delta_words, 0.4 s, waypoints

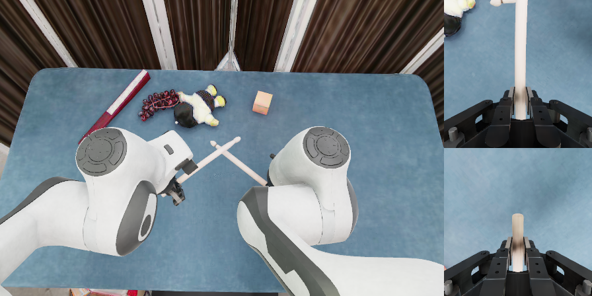R 137 716 183, -7 100 7, -63 1 -77, 14. L -104 682 181, 15 98 13, 62 1 -79, 14. Camera 880, 2 93 37, 100 -2 0

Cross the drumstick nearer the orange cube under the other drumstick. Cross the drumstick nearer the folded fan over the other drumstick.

R left 34 down 13 away 34 tipnear 1 cw 3 close 14 L right 58 down 20 away 35 ccw 3 close 14
